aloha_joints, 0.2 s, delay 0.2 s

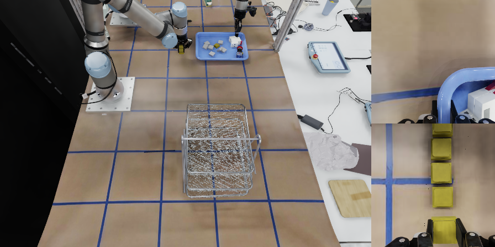R joints 108 -76 125 -144 -81 -72, 397 -62 49, 0 16 -99, 100 1 0, 30. L joints -94 -142 -64 -63 75 -3, 775 122 20, -1 -26 -96, -2 -96 26, 16. Camera 430 -1127 988, 0 49 -87, 100 0 -1
[-1.642, -2.478, -1.125, -1.093, 1.311, -0.047, 0.18, 1.887, -1.321, 2.189, -2.507, -1.420, -1.265, 0.35]

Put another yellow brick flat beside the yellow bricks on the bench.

[-1.642, -2.478, -1.125, -1.093, 1.311, -0.047, 0.00, 1.887, -1.254, 2.206, -2.587, -1.420, -1.264, 0.20]
